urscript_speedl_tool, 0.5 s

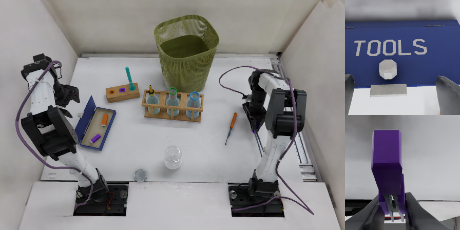R 358 892 443, 3 94 -33, 99 0 11, 18. L -426 786 487, -15 99 7, 22 -3 98, 68. Camera 940, -1 87 50, 100 1 0

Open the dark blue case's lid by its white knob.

speedl(in_tool([-0.014, -0.064, -0.103, 0.16, 0.43, -0.29]), a=5) # right
rq_move(209) # right
speedl(in_tool([-0.119, 0.051, -0.063, -0.38, 0.30, 0.42]), a=5) # left
rq_move(60) # left
